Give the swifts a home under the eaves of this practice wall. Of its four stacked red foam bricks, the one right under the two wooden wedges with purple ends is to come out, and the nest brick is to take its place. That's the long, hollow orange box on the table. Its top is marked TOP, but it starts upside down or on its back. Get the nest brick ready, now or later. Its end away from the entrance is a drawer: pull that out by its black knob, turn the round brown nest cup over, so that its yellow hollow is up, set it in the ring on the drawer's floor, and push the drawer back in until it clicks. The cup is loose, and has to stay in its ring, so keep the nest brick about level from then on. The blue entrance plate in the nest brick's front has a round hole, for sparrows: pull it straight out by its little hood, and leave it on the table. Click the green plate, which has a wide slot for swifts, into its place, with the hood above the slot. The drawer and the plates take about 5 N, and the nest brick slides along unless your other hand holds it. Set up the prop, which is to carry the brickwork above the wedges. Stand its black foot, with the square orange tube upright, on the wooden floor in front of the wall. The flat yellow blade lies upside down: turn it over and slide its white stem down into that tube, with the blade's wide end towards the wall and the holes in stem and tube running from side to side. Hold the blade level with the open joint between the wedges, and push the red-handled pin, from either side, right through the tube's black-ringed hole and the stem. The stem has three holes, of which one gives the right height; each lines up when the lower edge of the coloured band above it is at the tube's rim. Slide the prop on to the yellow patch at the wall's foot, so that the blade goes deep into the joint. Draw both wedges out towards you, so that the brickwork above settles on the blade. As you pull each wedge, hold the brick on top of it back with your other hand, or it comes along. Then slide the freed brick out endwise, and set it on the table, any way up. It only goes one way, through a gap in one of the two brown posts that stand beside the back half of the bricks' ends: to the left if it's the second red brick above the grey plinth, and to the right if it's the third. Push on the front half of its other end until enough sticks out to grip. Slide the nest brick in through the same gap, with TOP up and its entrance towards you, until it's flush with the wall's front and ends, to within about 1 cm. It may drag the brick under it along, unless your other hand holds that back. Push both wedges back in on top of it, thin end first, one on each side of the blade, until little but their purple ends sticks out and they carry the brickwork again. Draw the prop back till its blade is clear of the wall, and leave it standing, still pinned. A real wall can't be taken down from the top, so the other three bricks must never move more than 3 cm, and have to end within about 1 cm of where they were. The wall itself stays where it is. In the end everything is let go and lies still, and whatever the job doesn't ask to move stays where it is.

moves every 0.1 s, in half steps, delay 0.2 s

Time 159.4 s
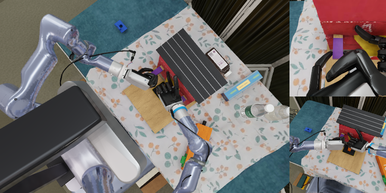C581 R523717304517463591481590540093e525691185 L507737311553575539560500420023e432661325

L489502491
L477502481
L469500478
L468500479
L457502471
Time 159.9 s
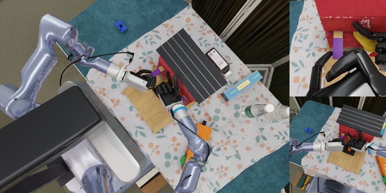C581 R523717304517463591481590540093e525691185 L504737308553575540560500420023e431662326

L446502462
L441500455
L440500457
L440500457
L441502455
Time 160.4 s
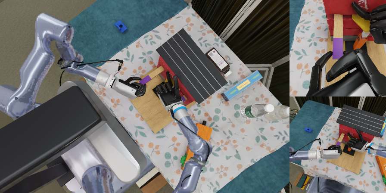C581 R523717304517463591481590540093e525691184 L491737299553575540560501420023e427664327

R481500485500500503500 L456500465
R461500469499502504500 L469500475
R470504471497504510460 L485528490
R491502480499506514460 L494560498
R501502483499508517470 L498572503
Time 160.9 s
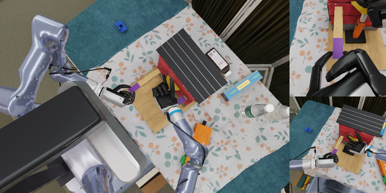C581 R517717299520464591477589540077e524693180 L481739292552576539560500420023e422670328

R496500489500506513489 L499546502
R500500490500508516500 L502546501
R502502488499510520500 L503560502
R503504487498510522500 L499570502
R502506484499512527500 L499570502500500500490
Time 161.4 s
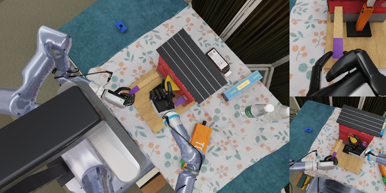C581 R518717296532469589467585541044e522696175 L481755293552576539560500420023e420683325

R505510481498514534500 L499572502
R503506487498508522500 L500542500
R503506487498508522500 L500526497
R504510483499514530500 L500526500
R503516480498516534500 L498526499
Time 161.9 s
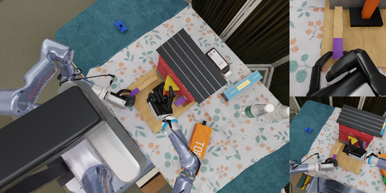C581 R519719292547480586453577544044e518700170 L481769293552576539560500420023e418695319

R503516480497516536500 L500520497
R503514480495516535500 L500510497
R503514480495516535500
R502516478497516533500
R502518478498516534500
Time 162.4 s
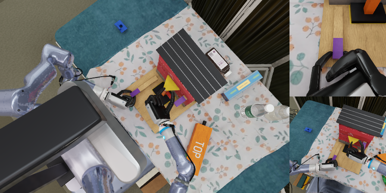C581 R520723287562500578438561549044e512704165 L481773293552576539560500420023e416698317

R501518480497516536500
R503516480495516535500
R502514481497516533500
R502516481495518535500
R501518480495518535500e489496476
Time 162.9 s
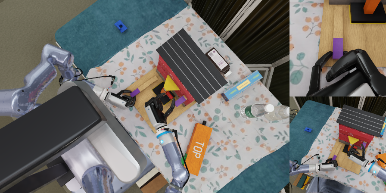C581 R522727282569524568429541558044e506706159 L481773293552576539560500420023e416698317

R501516480497516533500e492494475
R502520478495516535500 Le491498505
R503518480495518532500 Le491498505
R503518480495518532500
R502518478494518533500
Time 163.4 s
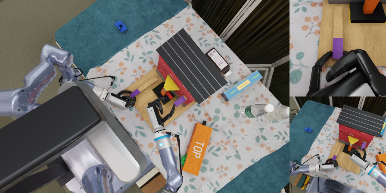C581 R522731277568548556429521568044e502706154 L481773293553576539560500420023e416698317

R502518481495516532500
R501514486497512523500
R502512488497512520500
R499506494498506512500
R501506493497506510500
